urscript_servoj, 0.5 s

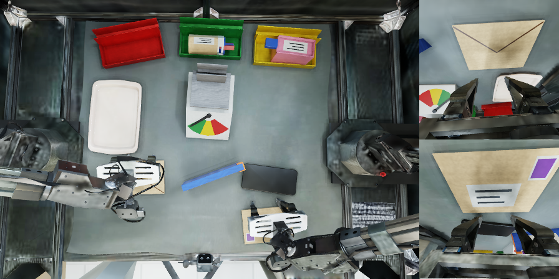R joints 38 14 29 -17 56 -46, -152 -181 14, 27 4 -96, -9 100 1, 66. L joints -16 1 39 18 57 60, -18 187 41, 27 1 -96, -2 100 1, 66. Camera -10 -1 705, 7 -2 -100, 0 -100 2
servoj([0.6713, 0.2361, 0.5001, -0.2933, 0.9841, -0.7980]) # right
rq_move(1) # right
servoj([-0.2865, 0.0141, 0.6859, 0.3170, 0.9862, 1.0386]) # left
rq_move(1) # left

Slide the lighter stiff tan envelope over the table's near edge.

servoj([0.7103, 0.2519, 0.4635, -0.2709, 1.0211, -0.7656]) # right
rq_move(2) # right
servoj([-0.2855, 0.0156, 0.6879, 0.3149, 0.9835, 1.0373]) # left
rq_move(0) # left
